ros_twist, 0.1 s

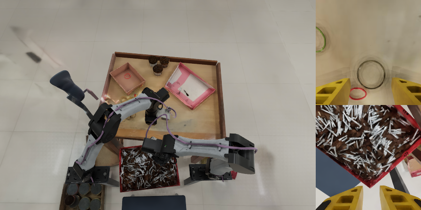R 62 -60 72, 1 8 -100, 72 -70 -5, 18. L 293 -14 24, 1 -2 -100, -100 6 -1, 45. Camera -107 -20 970, 46 -3 -89, -2 -100 2

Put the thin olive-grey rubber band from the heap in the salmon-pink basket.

right_twist: {linear: {x: 0.000, y: 0.000, z: 0.000}, angular: {x: 0.00, y: 0.00, z: 0.00}}
right_gripper: {position: 0.017}
left_twist: {linear: {x: 0.000, y: 0.000, z: 0.000}, angular: {x: 0.00, y: 0.00, z: 0.04}}
left_gripper: {position: 0.022}
